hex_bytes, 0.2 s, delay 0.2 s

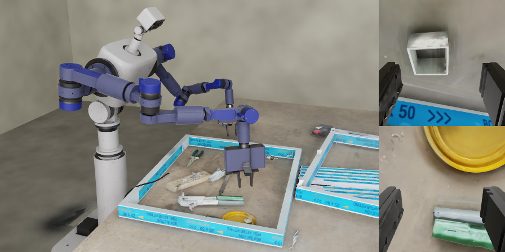R 214 737 1374, 7 99 -10, -99 5 -12, 39. L 240 822 2120, 7 93 -37, 99 -4 10, 40. Base. Camera 871, 0 34 94, 100 0 0

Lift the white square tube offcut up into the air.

80080080080080080087080B7F880680C8047F4840800800800
